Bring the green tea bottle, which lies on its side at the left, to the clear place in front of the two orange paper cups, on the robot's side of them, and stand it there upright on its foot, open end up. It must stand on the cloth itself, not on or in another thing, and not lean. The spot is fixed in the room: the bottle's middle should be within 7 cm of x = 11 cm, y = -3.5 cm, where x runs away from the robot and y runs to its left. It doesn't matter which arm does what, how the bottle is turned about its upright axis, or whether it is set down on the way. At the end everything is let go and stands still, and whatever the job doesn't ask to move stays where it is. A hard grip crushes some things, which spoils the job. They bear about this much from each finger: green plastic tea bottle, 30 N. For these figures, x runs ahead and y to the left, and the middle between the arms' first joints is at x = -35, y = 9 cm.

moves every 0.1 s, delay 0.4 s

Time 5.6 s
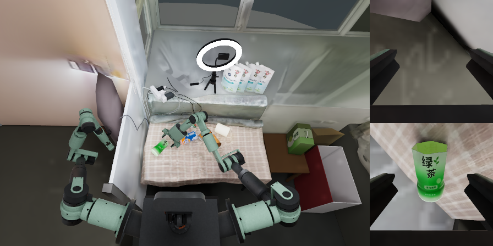C559 R472822400450587500567538437077e558775343 L388787379500600499569499427076e353765353

R487524501e498496503
R489520500e500497503
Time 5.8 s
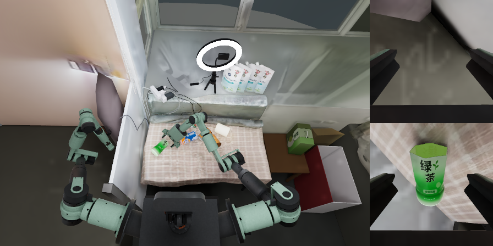C559 R470826401450587499568538437077e558775343 L388787379500600499569499427076e353765353

R492516501
R495510500
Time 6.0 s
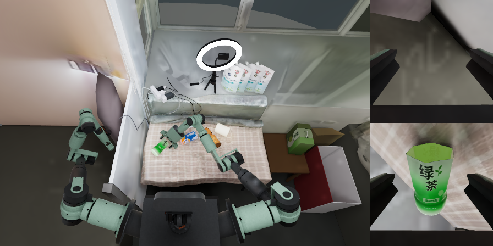C559 R467832402450587499568538438077e556774343 L388787379500600499569499427076e353765353

R496505500
R498502500500500500495
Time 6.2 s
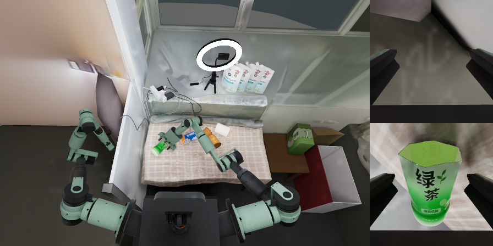C559 R464837401450587498568538438077e556773344 L388787379500600499569499427076e353765353

R500501500500500500495
R500500500500500500495
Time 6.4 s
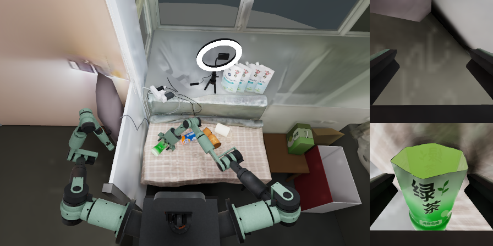C559 R464839402451587499568538437077e555772344 L388787379500600499569499427076e353765353

R500500500500500500493
R500500500500500500493
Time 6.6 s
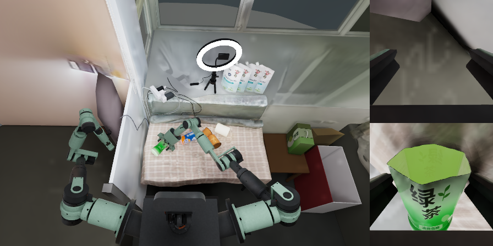C559 R463840402451587499568538438075e555772344 L388787379500600499569499427076e353765353

R499500500500500500493
R500500500500500500493
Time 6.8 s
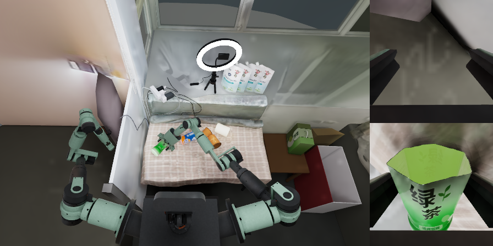C559 R463840402451587499568538438072e555772344 L388787379500600499569499427076e353765353

R500500500500500500493
R500500500500500500493
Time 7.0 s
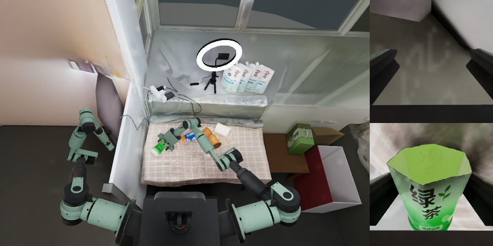C559 R463840402451587499568538438066e555772344 L388787379500600499569499427076e353765353

R500500500500500500493
R500500500500500500495
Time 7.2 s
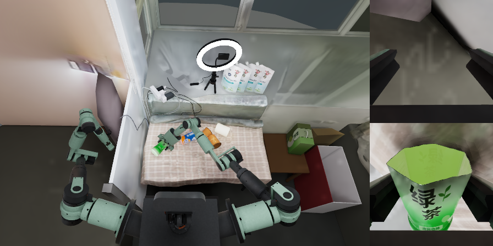C559 R463840402451587499568538438061e555772344 L388787379500600499569499427076e353765353

R500500500500500500495
R500500500500500500507
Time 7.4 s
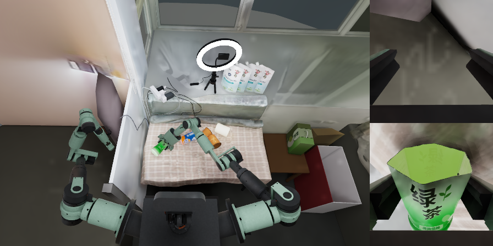C559 R463840402450587499568538438059e555772344 L388787379500600499569499427076e353765353

hold
hold
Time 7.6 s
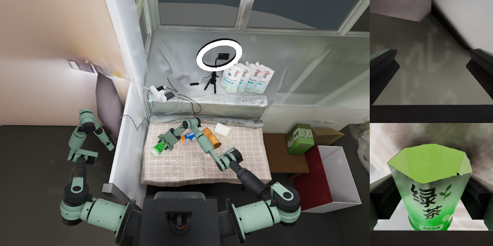C559 R463840402450587499568538438058e555772344 L388787379500600499569499427076e353765353

hold
R502494499
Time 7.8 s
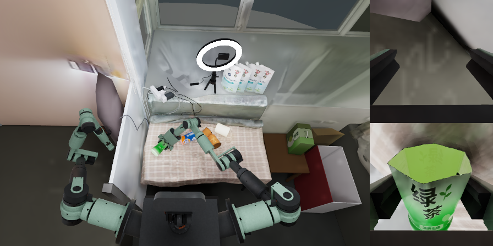C559 R463840402450587499568538438058e555772344 L388787379500600499569499427076e353765353

R504488498
R508482497509496502500
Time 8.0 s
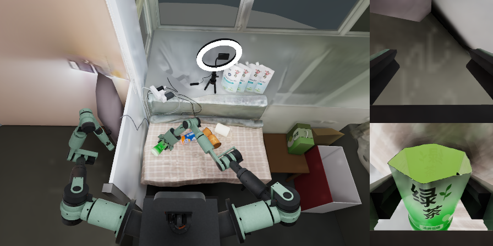C559 R463840402450587499568538438058e555772344 L388787379500600499569499427076e353765353

R511479496516492503500
R518480493519491502500
R522479494521491502500e536533486
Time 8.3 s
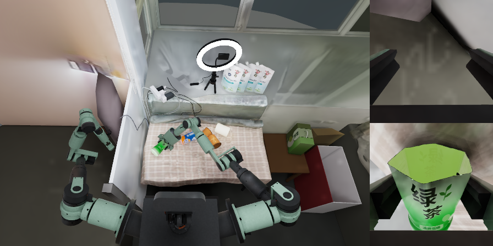C559 R463837401450587499569539438058e556774343 L388787379500600499569499427076e353765353

R528480493522491501500e544530489
R533480494524490499500
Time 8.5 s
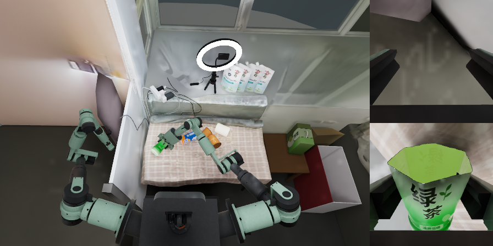C559 R465831400448585506571547448058e559780339 L388787379500600499569499427076e353765353

R536483494524490498500
R539486494524491498500
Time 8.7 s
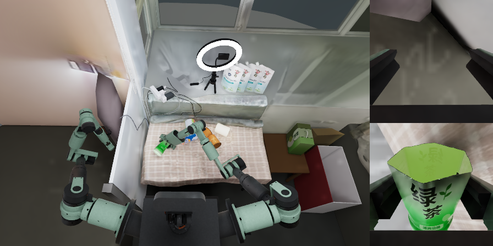C559 R469826399446582517574556462058e567787335 L388787379500600499569499427076e353765353

R541489494525492496500
R542492494525493495500
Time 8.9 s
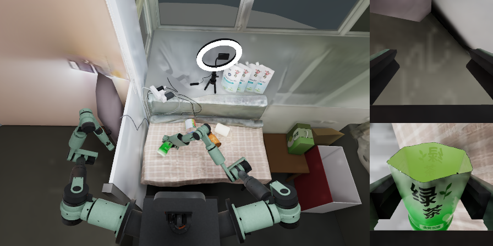C559 R476821397444578528576561479058e576793333 L388787379500600499569499427076e353765353

R542495495524493494500
R542497496524494493500
